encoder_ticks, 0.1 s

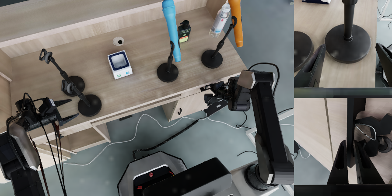R joints -24 171 -60 -74 22 -103, 429 -473 -91, 74 5 -68, 68 -2 73, 10. L joints 6 170 -131 30 -72 76, 519 237 73, 17 -93 -32, -98 -18 0, 74. Camera 126 37 879, 36 -14 -92, -37 -93 0
1775,3994,1365,1208,2300,871,10,2119,3977,561,2386,1230,2909,74

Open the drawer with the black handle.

1767,3987,1387,1213,2309,861,0,2119,3977,561,2386,1230,2909,74
